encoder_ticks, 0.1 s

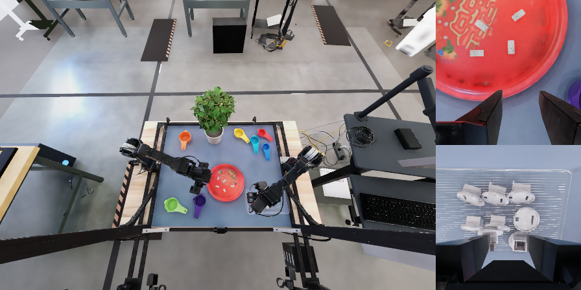R joints 42 102 63 -53 0 131, -201 -241 49, 3 -2 -100, -2 100 -2, 44. L joints -17 95 64 -35 0 0, -108 95 108, -11 -40 -91, -96 28 0, 30. Camera -301 19 1035, 43 0 -90, 0 -100 0
2531,3210,2764,1448,2053,3542,44,1856,3133,2777,1648,2047,2043,30

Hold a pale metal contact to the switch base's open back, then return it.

2531,3210,2764,1448,2053,3542,44,1856,3105,2759,1648,2050,2047,30
